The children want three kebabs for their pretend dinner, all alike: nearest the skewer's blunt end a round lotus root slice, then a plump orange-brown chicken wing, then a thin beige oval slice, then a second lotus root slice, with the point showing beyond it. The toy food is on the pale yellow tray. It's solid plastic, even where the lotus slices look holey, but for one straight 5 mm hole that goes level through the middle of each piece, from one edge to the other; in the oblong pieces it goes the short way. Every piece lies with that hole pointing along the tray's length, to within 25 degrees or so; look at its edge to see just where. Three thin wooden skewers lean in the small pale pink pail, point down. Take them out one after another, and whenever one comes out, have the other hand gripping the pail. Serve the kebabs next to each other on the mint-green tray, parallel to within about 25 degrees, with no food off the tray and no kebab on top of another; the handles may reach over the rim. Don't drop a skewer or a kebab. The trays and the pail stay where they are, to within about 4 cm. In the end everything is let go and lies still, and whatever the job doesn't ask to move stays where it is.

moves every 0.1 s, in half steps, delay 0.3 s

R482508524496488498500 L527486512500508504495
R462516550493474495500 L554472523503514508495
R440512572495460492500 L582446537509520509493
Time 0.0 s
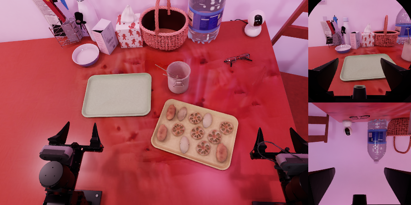C560 R575650311504509600400499504088 L424649323508503600400495508088

R431502584501454492500 L592428544513522511493
R428496591503450490500 L603428547515524511493
R426498593503450490500 L609438547515526511493
R425506589499450490500 L612454544513528511493
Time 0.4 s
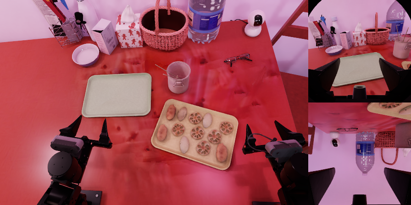C560 R568658321488521597401500487088 L436647328519507598402490520081

R427516585493450491500 L614462544513528511493
R427524585491450491500 L620480542511528511493
R427532581487450491500 L622492539511528511493
R429536579485450489500 L622508535511528509493
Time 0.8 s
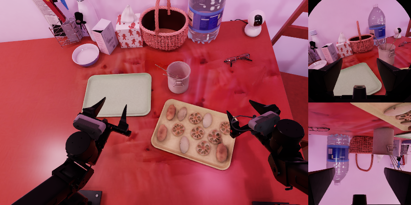C560 R555660339460526588410505457088 L456639337536504593409480536071

R428538577485450489500 L621516533511526509493
R428542575483450489500 L618516538511524507493
R428544573483450489500 L614514544511522507493
R430550566483454491500 L588508546508516503493
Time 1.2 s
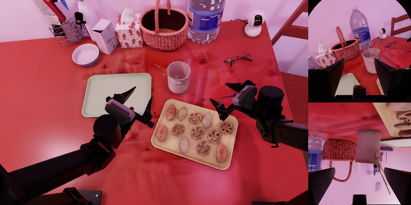C560 R541665357437535569428506431088 L479641346551505586418472550061

R429556558483460493500 L564504547504510502493
R439556535488474495500 L535498529502504500493
R451552516492488499500 L515502509500502500493
R472532504496494500500 L506504501500502502493
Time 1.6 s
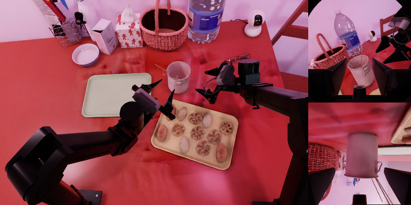C560 R528671374422544545451504413088 L498644354560503580425466557051

R492514505 L504504502500502502493
R502504504 L504504502500502502493
R502508500 L504504502500502500493
R502510500 L504504502500500500493
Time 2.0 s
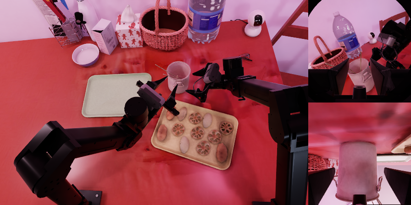C560 R519678377419547536459501409088 L500644357561503579426466558042

R502510498 L502500500500500500493
R502508498 L500498502500500500493
R500504498 L500498502500500500494
R500504498
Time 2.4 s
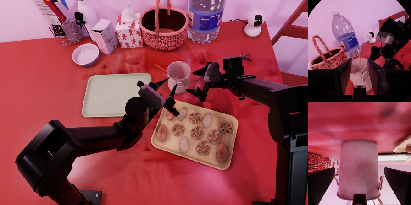C560 R520678378419546537459501409088 L501645357561503579426466558032

hold
hold
hold
hold
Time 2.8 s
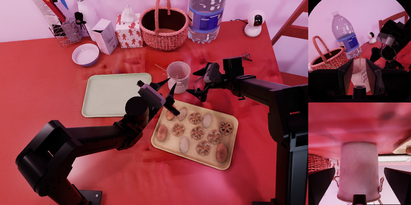C560 R520679377419547536459501409088 L501644357561503579426466558025

hold
R489508507498502502500
R477516512
R475510514
R477502514
R481498514
R487500515
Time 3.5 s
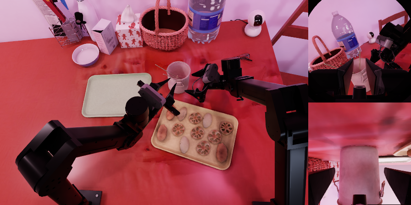C560 R518681378419546536459498409088 L501645357561503579427466558025

R487498513
R487498511
R491498509
R497498508
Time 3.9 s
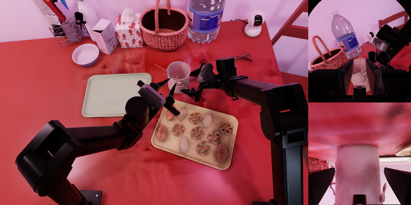C560 R514682380419546535460499409088 L501644357561503579426466558025

R499498506
R499498506
R498498504
R498498504
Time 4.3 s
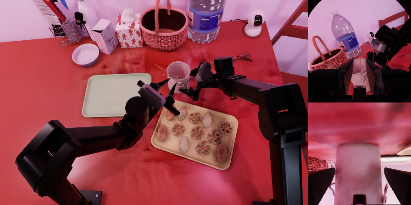C560 R513681380419546535459499409088 L501644357561503579426466558025

hold
hold
hold
hold
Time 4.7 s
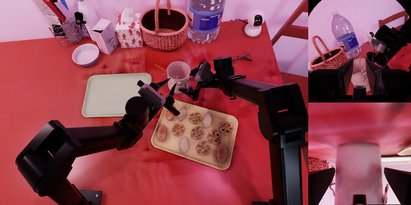C560 R513682381419546536459499409088 L501644357561503579426466558025

hold
R500500500498500500495 L513502515
R500500500498500500495 L527502532
R500502500498500500493 L529506536
R502502498498500500493 L525508532
R500502498498500500495 L514508517
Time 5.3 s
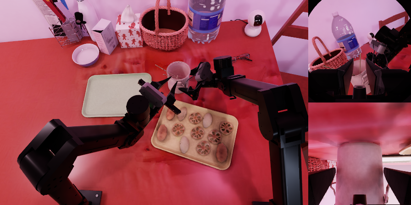C560 R513681381419546537458499409085 L503644359561502579426466558025

R500502498498500500495 L505508506
R502502498498500500506 L500506502
L500506502
L500506500
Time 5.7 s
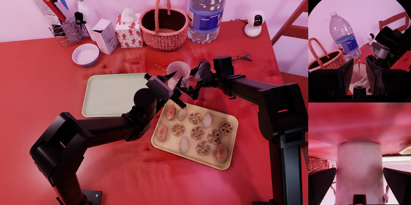C560 R513681381419546537458499409084 L507644363562503579427466559025

L502506500
L500504500
hold
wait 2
L500502500500498500475
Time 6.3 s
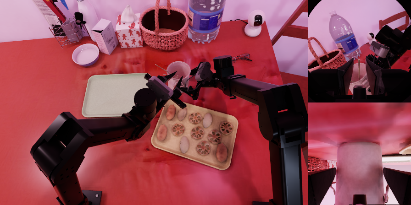C560 R513681381419546536459499409084 L507645364562503579427466559025

L500502500500498500475
L498500502502498500488
hold
hold
hold
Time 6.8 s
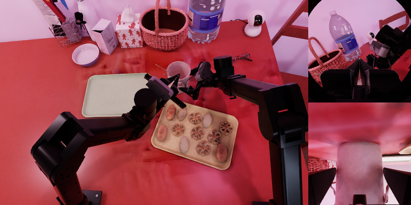C560 R513681381419546536459499409084 L507645364561503579427465558001

L499482488
L498464476
L497442464
L498436456
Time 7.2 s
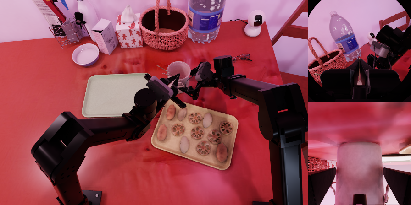C560 R513681381419546536459499409084 L507645364561503579426465558001

L497426448
L497420442
L497414438
L499412440
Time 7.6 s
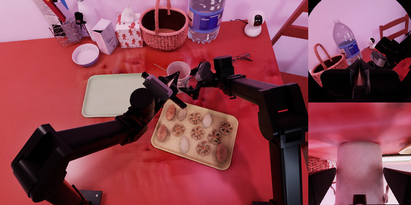C560 R513681381419546536459499409084 L506632357561501579426465557001

L498426450
L496442458
L498472478
L499490490
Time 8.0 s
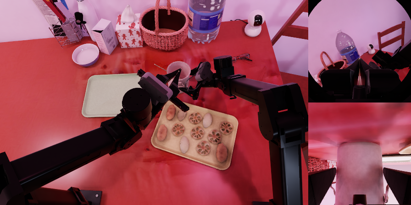C560 R513681381419546536459499409084 L506615345561501579426465558001

hold
hold
hold
hold
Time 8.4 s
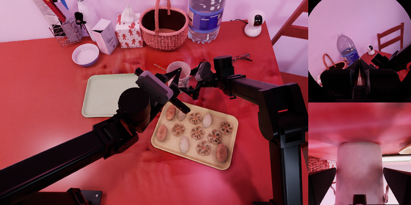C560 R513681381419546536459499409084 L506609342561502579426465557001

hold
hold
hold
hold
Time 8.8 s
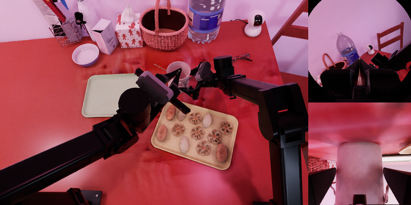C560 R513681381419546536459499409084 L506610341561503579426465558001

R500502500500500500514
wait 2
R497492506
R497492506
R497492506
R521494492
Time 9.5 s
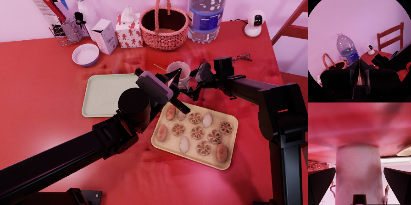C560 R513682380419547535458497409087 L506609341561502579426465558001

R544494480
R550484478482512496500
R541474482463522493500
R527478484449532488500
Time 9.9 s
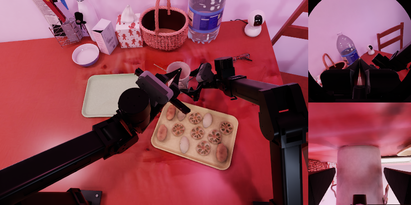C560 R515682379420547536458497409087 L506609341561502579426465558001

R519484484441536487500
R518488478441540489500 L502516478510508505499
R518488472441544489500 L504534455521518512499
R517490466445548491500 L508552433534528521499
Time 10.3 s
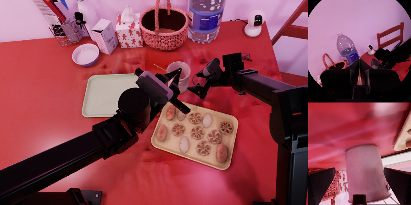C560 R523679377428560536444481419087 L506609341561502579426465558001

R519490460449552490500 L509556421544534524499
R518494452453556492500 L507556417548536526499
R518496448457558494500 L503554417550538526499
R517498444459560494500 L499556422550538524499
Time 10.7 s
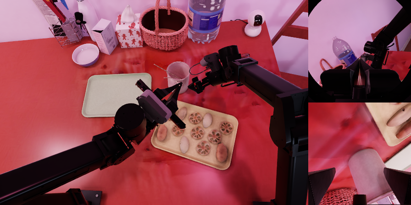C560 R526677373442576530423462448087 L506618333570499572437450560001

R517500444461562493500 L497560424548538524499
R517500444461562491500 L492562430548536526499
R519498444461562491500 L486566435548536526499
R521500442463564491500 L479568448548538526499
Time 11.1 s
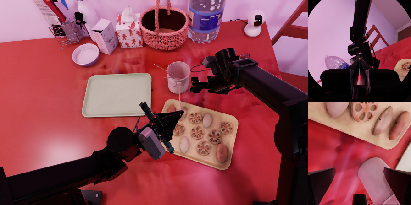C560 R529677363457586526410458490087 L506630317585494552463424553001

R521500440463564493500 L474568452548538526499
R519502440467566493500 L470566460550538526499
R521502438469566493500 L469568467548538526499
R521502440475568490500 L465568471548540526499
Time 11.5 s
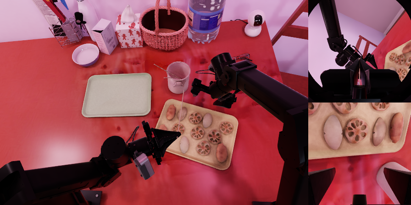C560 R531677353470594518413465534087 L503643307596498530488407534001

R521502440477570490500 L462568475546540526499
R521504440481572490500 L460570477545540528499
R523504440485572489500 L460570481545540530499
R523504442487572489500 L460566483540536527499
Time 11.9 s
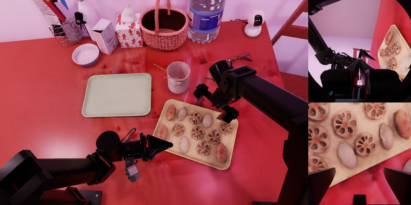C560 R534678341480597511433478571087 L497654303599508508508400504001

R523504444487574489500 L463562485534534525499
R523506442485574489500 L477540484519522514499
R523506440485572489500 L488520483505512506499
R523504442487568489500 L495506486498506500499
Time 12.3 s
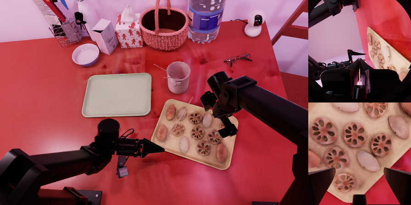C560 R537680330489599508470489595087 L490665302596525492522407473001

R521502444487564489500 L495504488496504500499
R517500464491540491500 L497502490494504501499
R512498481495518492500 L497502492494502501499
R509496491497504494500 L497502494
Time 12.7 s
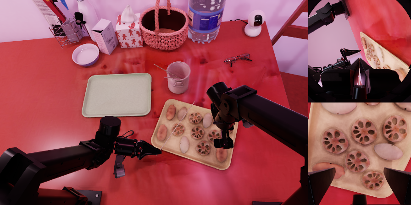C560 R539681320496600502512498599087 L488669301594531488525410464001

R509496491 L498502496
R509496493 L498500496
R509496493
R508496495
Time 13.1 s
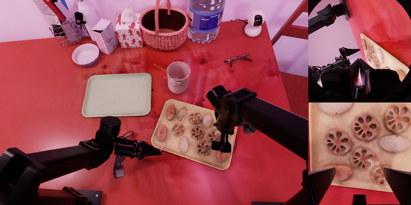C560 R540682318498600500524500597087 L488669301594531487524409465001

R504498498
hold
hold
hold
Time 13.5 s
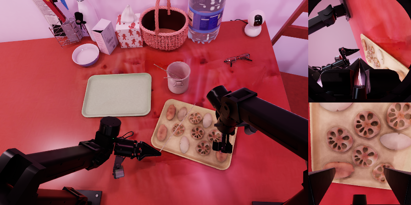C560 R541681317499600499524501597087 L488669300594531486525409466001

R493516511500500500495
R486534523500500500495
R486546523502500502493
R489548515502500502493
R493540507502500502493
R496532502500500500493
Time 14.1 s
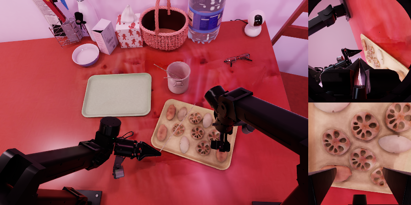C560 R540685319500600499524501597082 L488669300594531486525409466001

R496518502500500500493
R498510500500500500493
R498504500500500500495
R500504498
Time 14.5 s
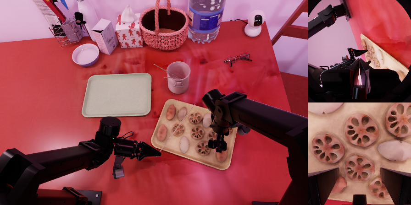C560 R539691320500600500524500597072 L488669300594531486525409466001

R500504498
R498504498
hold
hold
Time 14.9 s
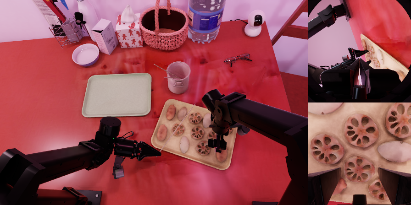C560 R539692320500600500524500597066 L488669300594531486525409466001

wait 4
R500500500500500500495
R500500500500500500495
R500500500500500500493
R500500500500500500493
R500500500500500500493
